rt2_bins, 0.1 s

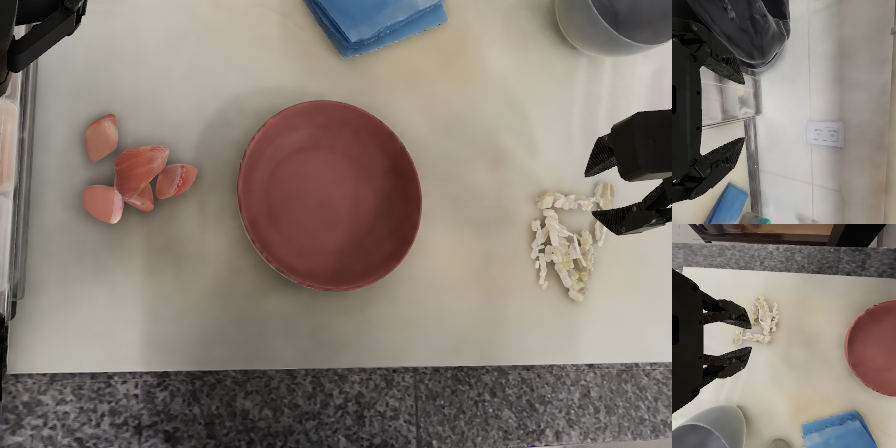R 302 -338 68, -1 0 -100, 100 8 -1, 37. L 487 231 188, 95 -13 -28, -14 -99 -2, 95. Camera 147 193 716, 17 -35 -92, -6 -94 34

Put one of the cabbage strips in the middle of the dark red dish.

0 128 128 127 128 128 128 159 128 128 128 128 128 128 0
